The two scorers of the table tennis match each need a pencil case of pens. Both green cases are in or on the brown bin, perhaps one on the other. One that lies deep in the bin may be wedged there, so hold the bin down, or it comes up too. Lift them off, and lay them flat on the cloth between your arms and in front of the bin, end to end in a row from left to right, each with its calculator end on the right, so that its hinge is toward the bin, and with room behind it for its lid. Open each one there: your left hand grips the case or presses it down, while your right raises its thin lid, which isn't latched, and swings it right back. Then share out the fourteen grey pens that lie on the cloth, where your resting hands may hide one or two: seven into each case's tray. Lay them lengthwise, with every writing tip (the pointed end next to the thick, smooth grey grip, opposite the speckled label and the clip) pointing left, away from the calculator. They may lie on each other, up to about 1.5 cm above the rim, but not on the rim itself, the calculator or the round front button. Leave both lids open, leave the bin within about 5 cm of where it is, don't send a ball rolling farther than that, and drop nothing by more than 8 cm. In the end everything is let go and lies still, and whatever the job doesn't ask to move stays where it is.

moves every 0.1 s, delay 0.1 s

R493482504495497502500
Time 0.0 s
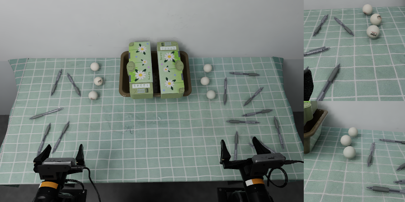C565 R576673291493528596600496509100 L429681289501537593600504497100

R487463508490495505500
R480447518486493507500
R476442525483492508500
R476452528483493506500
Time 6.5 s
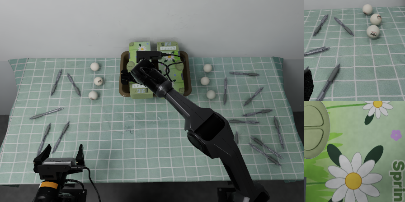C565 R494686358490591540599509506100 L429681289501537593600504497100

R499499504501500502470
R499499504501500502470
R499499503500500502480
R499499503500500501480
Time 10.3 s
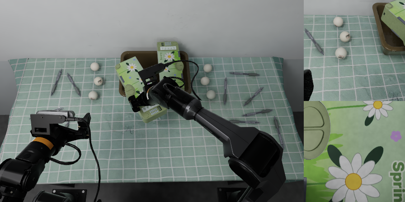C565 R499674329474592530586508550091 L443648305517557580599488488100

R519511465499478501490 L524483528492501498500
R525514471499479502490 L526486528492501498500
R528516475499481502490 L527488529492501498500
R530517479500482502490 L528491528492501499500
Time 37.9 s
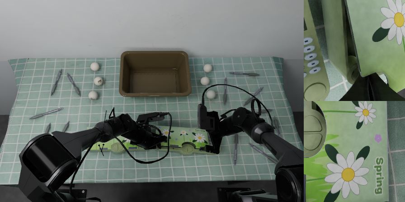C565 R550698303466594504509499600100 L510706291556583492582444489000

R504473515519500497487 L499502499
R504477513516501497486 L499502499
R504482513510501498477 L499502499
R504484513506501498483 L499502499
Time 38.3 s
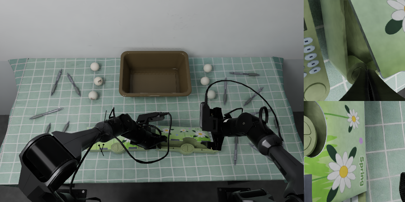C565 R550690306467592520508481598082 L510706291556583492582444490000

R504486515501500499477 L499502499
R504486518497500500483 L499501499
R504490519492500501477 L499501499
R504494519489500501483
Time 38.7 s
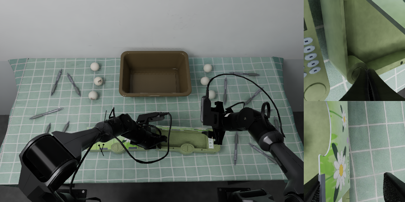C565 R551687311468592522509480598050 L510706291556583492582444490000

R504497519489500500481
R505499520490500500487
R506508520492501500494
R506516521493501500500
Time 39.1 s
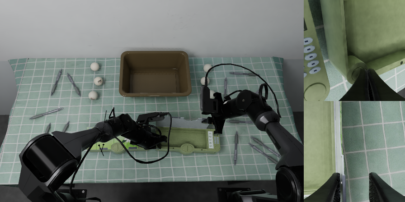C565 R551687317467594510509492599027 L510706291556583492582444490000

R506518522495500500500
R506517522
R506513520500500500510
R506512518502500500510
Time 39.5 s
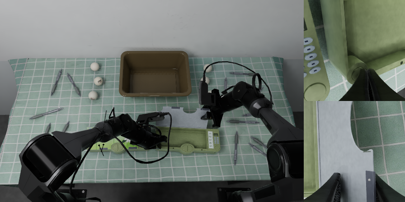C565 R552694323467594504509499600029 L510706291556583492582444490000

R507510515502500500511
R508506514502500500506
R507494513 L499492499
R506482513 L499483499
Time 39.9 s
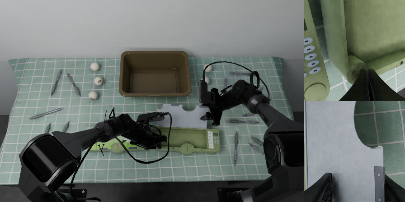C565 R553698326466594503508500600042 L510706291556583492582444490000

R505467503 L500471500
R504457489 L502458500
R503466487 L506460503502501497500
R503479493 L509466505503500495500
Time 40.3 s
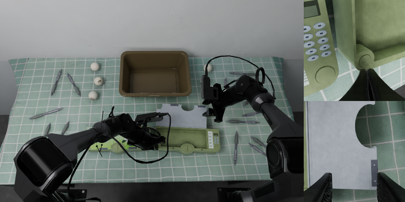C565 R553689326466594505509498600042 L507703290551585489585448491000

R504490499 L510474505503500495500
R504493501 L510476505503500494500
R504493502 L510476505503500494500
R504493502 L510476505503501494500
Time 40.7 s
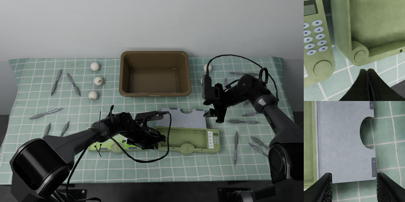C565 R553687325466594504509499600042 L507701290551586490585448491000

R503495501 L509481504502500495500
R502497501 L505489503501500497500
L503495501
L501498501
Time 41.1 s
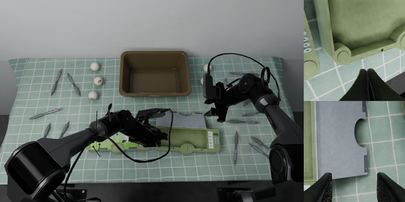C565 R554686325467594505509498600042 L509696291554584491583445488000

hold
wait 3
R486501496500500500509 L487500501
R473503492499500500509 L474500501
R462505488498500500513 L463502499
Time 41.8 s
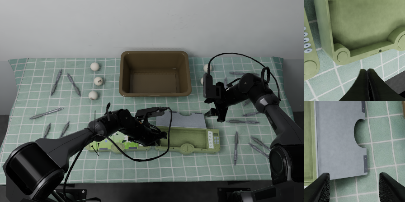C565 R553685325466594505509498600048 L508695292555583492583444490000

R459507487498500500509 L460504497
R460508487498500499512 L459504496500501501500
R460508488498500499509 L459504497
R460508487498500500513 L459503497
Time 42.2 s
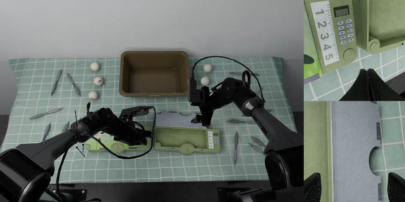C565 R539686320467594501508501600065 L495695292555583493583444491000

R459508487498501500510 L459504496
R459510488497501500513 L459504495
R459511488497501499509 L459505494
R459510490498500499513 L459505494500502501500
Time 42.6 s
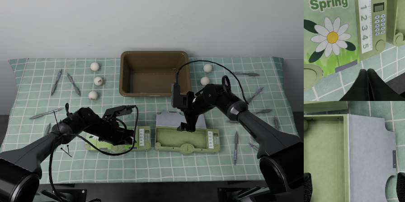C565 R526688315467594498507505600083 L482694293556583494582444492000

R459508491499500500509 L459505494
R458508491499500500510 L458504494
R458508491499500500507 L459504494499503501500
R457508491498500500500 L460504493499503501500
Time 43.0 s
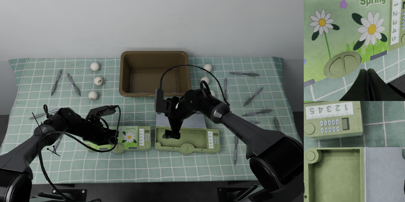C565 R513689311468594495507508599098 L469694293556583495582444493000

R457508491 L462504493499503501500
R460508491499500500500 L466504493499503501500
R462507492499500500500 L469504492499503501500
R467507493 L473504492498503500500
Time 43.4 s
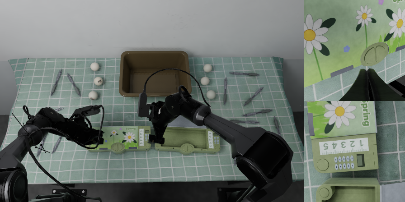C565 R500691307468594492507510599099 L456694293556583495583444493000

R471507494499500500500 L477504493498503500500
R476506494 L481504494498503500500
R479506495 L483504495498503500500
R482506495 L486504496
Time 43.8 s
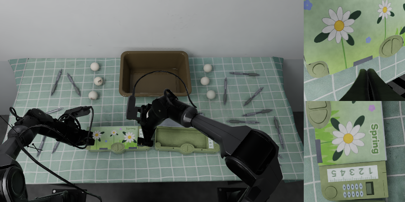C565 R491692305468594491507512599099 L449694292556583495582444493000

R484505496 L488504496
R486505497499500500500 L490504496
R488505497 L491504495
R492505497 L494504495
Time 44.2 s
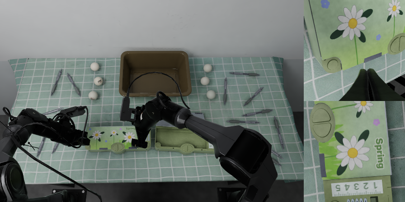C565 R487693304468594491507512599099 L445695292556583495582444492000

R492505496 L494503496
R491505495 L493503496
R490505495 L492504496
R490505495 L492504496
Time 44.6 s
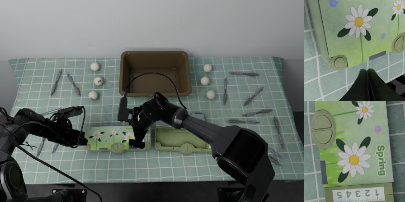C565 R484693304468594491508512599099 L443695292556583495582444492000

R493505496 L495504496
R496504497 L497503495
R498504497 L499503495
R498504497 L499503496
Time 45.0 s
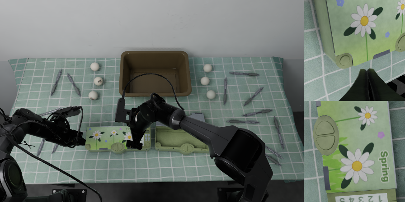C565 R483693303468594491508512599099 L441695292556583495582444492000

R498504498 L500504496
R498504498 L500504496
R498503498 L500503496
R499502499 L500502497
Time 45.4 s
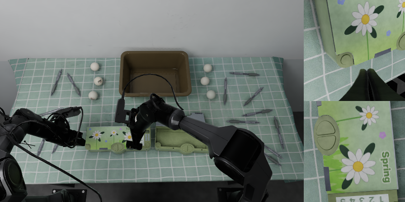C565 R483694302468594490508513599099 L441695292556583494582444492000

L500501498
hold
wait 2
R500506502499497501500 L502508498500497500500
R500512504498494502500 L504516497500494500500
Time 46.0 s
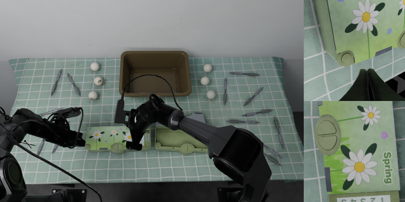C565 R482694302469594490507513599099 L441696291556583492582444491000

R499516505498492502500 L504522497501492500500
R499517507497493503500 L504524500502491501500
R499515505498496503500 L502520503502493501500
R499513502499498502500 L500517504502495502500
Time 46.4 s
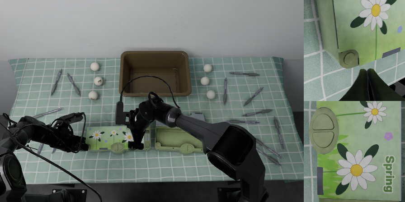C565 R482700303469594485498515599099 L443702288557582495582443497000

R498512500 L499514504502497501500
R499513498 L499513504
R500516497502501501500 L499509503
R501518497503501501500 L499505503
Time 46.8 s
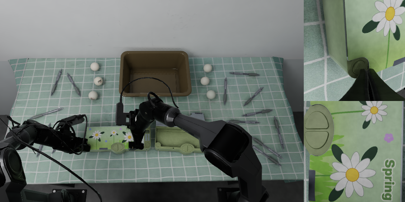C565 R482704303468594485496515599099 L443706289557582496582443498000

R500519497505501501500 L498504503
R500519498505501501500 L498504503
R499513501503501500500 L498504502
R499507504 L498504502
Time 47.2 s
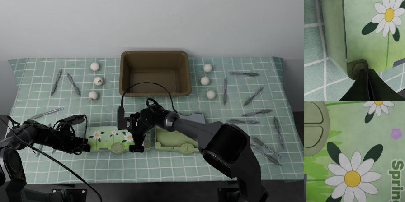C565 R482709303467594490497510599099 L443706289558582497582442497000

R500503505 L498504502
R499501506 L498503501
R499499505 L498503501
R501498504 L498503501
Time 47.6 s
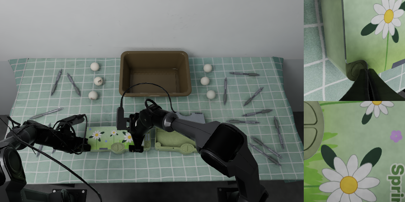C565 R481711304467594490497509600099 L444706289558581497581442498000

R502495504 L498503501
R503492504 L498503501
R503489505 L498503501
R503486505 L498503501
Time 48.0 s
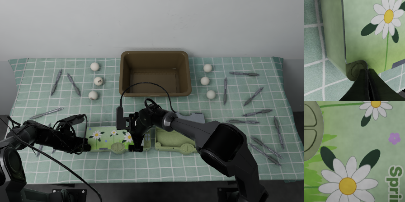C565 R481710304468594490496509599099 L444706289558581497581442498000

R503482507 L498503500
R503480507 L498503500
R503478509503502502500 L498503500
R503477509505502501500 L498503500
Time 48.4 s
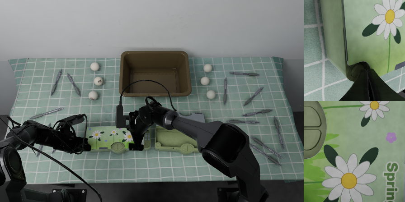C565 R481707304468594489496510599100 L444706289558581498581442499000

R503473512511502501500 L498503500
R503469514517502501500 L498503500
R502467516521501501500 L497503500
R502467517522501502500 L497503500
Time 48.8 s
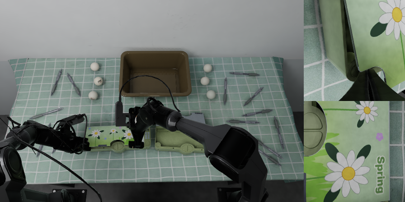C565 R482699307468595500496498600100 L444706289558581498581442499000

R502472515518502502487 L497503500
R502477513515502502486 L498503500
R501482513509502501477 L498503499
R501484512505501501483 L497503499
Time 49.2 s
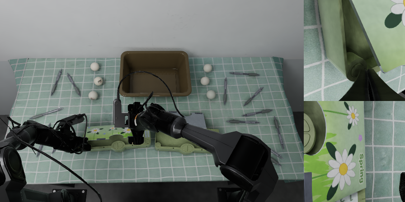C565 R482690310468593518496480598082 L444706289558581498581442499000

R501486513499501501477 L497503499
R501487516495501501483 L497503499
R502491518491501501477 L498503499
R502497518488501501483 L498503499
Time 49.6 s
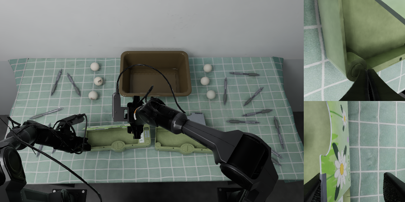C565 R481686315467593518497479598050 L444706289558581498581442499000

R502501518488500500481 L497503499
R502502518489500500487 L497503499
R502510519491500500494 L497503499
R502518520492500500500 L498503499
